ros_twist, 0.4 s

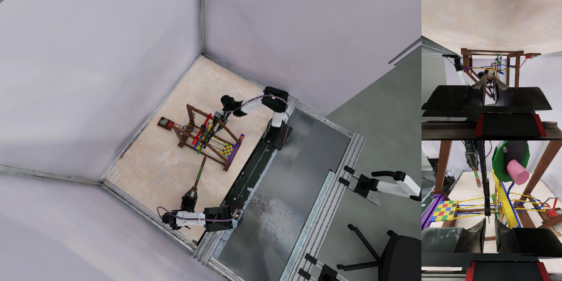R 322 -49 131, 3 100 -9, 100 -3 1, 21. L 230 306 114, 18 -69 -70, 97 25 1, 16. Camera 128 300 1298, 15 -24 -96, -84 -54 1

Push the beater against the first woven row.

right_twist: {linear: {x: 0.000, y: 0.000, z: 0.000}, angular: {x: 0.00, y: 0.00, z: 0.01}}
right_gripper: {position: 0.021}
left_twist: {linear: {x: 0.000, y: 0.000, z: 0.000}, angular: {x: 0.00, y: 0.00, z: 0.00}}
left_gripper: {position: 0.000}
